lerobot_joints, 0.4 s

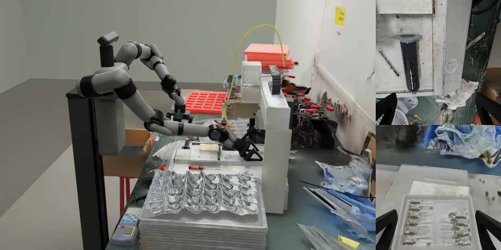R joints -14 -29 2 -60 -21 21 3, 682 16 185, 87 12 -48, 13 -99 -1, 90. L joints -53 73 -76 -142 -6 59 -58, 285 174 243, -5 -1 -100, -100 0 5, 89. Camera 532 -1752 972, -10 93 -34, 99 10 0
{"right_j1.pos": -13.5, "right_j2.pos": -28.9, "right_j3.pos": 2.4, "right_j4.pos": -60.0, "right_j5.pos": -21.4, "right_j6.pos": 21.2, "right_j7.pos": 3.2, "right_grip.pos": 100, "left_j1.pos": -53.2, "left_j2.pos": 72.9, "left_j3.pos": -75.7, "left_j4.pos": -142.5, "left_j5.pos": -6.0, "left_j6.pos": 58.9, "left_j7.pos": -57.8, "left_grip.pos": 99}

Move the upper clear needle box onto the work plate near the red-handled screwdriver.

{"right_j1.pos": -13.7, "right_j2.pos": -28.9, "right_j3.pos": 2.3, "right_j4.pos": -59.7, "right_j5.pos": -21.7, "right_j6.pos": 21.2, "right_j7.pos": 3.5, "right_grip.pos": 44, "left_j1.pos": -53.3, "left_j2.pos": 72.6, "left_j3.pos": -75.7, "left_j4.pos": -142.6, "left_j5.pos": -5.9, "left_j6.pos": 59.4, "left_j7.pos": -57.9, "left_grip.pos": 99}
